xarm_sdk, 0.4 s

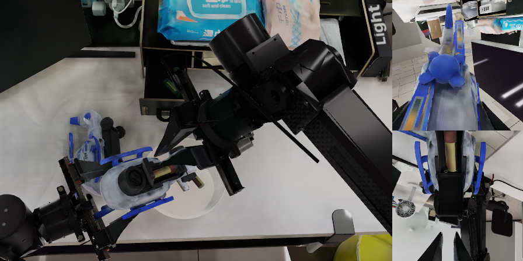R 235 5 296, -15 71 -69, -90 -39 -21, 10. L 238 59 175, 41 -91 -1, 90 41 17, 71. Camera -5 -2 849, 45 -6 -89, -4 -100 5
right.set_servo_cartesian([234.8, 4.5, 295.9, -163.4, 44.1, -54.7])
right.set_gripper_position(100)
left.set_servo_cartesian([238.3, 59.1, 174.8, 93.6, 80.0, 28.0])
left.set_gripper_position(685)

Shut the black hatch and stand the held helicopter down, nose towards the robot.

right.set_servo_cartesian([224.8, 36.9, 278.8, -165.2, 39.7, -57.1])
right.set_gripper_position(101)
left.set_servo_cartesian([238.4, 59.1, 174.8, 93.5, 80.0, 27.9])
left.set_gripper_position(295)
